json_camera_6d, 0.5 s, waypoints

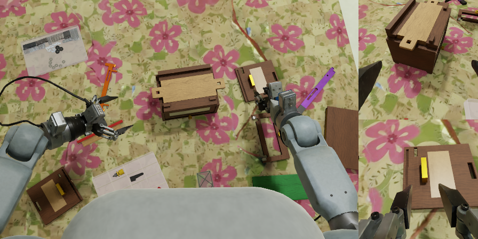R 282 -101 1181, -18 -47 87, 97 -25 6, 35. L -163 -25 1022, 76 -29 59, 49 84 -22, 100. Camera 1200, 0 -26 -97
{"right": {"position": [0.282, -0.101, 1.181], "rotation": [-0.183, -0.850, -0.494, 0.967, -0.246, 0.065], "gripper": 0.035}, "left": {"position": [-0.163, -0.025, 1.022], "rotation": [0.431, -0.460, -0.776, 0.494, 0.840, -0.224], "gripper": 0.100}}

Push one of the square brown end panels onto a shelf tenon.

{"right": {"position": [0.276, -0.121, 1.213], "rotation": [-0.184, -0.862, -0.472, 0.967, -0.245, 0.070], "gripper": 0.034}, "left": {"position": [-0.206, 0.003, 0.980], "rotation": [0.192, -0.461, -0.866, 0.558, 0.778, -0.290], "gripper": 0.101}}
